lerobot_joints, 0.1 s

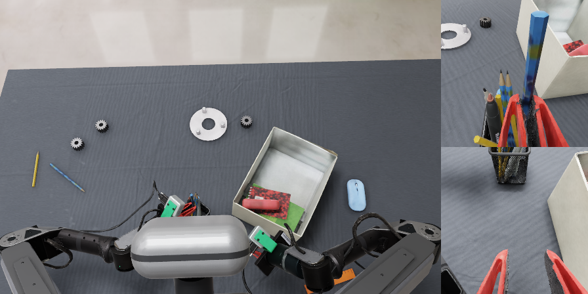R joints 8 121 -5 -68 -86 61, 207 -151 178, 43 48 -76, 75 -66 1, 30. L joints -4 139 -29 92 68 -72, 326 29 173, 59 -67 -45, -70 -70 13, 6. Camera 27 -46 1208, 43 -2 -90, -5 -100 0
{"right_j1.pos": 8.2, "right_j2.pos": 121.4, "right_j3.pos": -4.7, "right_j4.pos": -67.8, "right_j5.pos": -86.4, "right_j6.pos": 60.9, "right_grip.pos": 34, "left_j1.pos": -3.8, "left_j2.pos": 138.9, "left_j3.pos": -29.0, "left_j4.pos": 92.3, "left_j5.pos": 68.0, "left_j6.pos": -71.5, "left_grip.pos": 6}

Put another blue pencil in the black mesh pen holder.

{"right_j1.pos": 8.2, "right_j2.pos": 121.4, "right_j3.pos": -4.7, "right_j4.pos": -67.8, "right_j5.pos": -86.4, "right_j6.pos": 60.9, "right_grip.pos": 34, "left_j1.pos": -0.5, "left_j2.pos": 138.6, "left_j3.pos": -30.7, "left_j4.pos": 94.7, "left_j5.pos": 66.7, "left_j6.pos": -70.5, "left_grip.pos": 0}
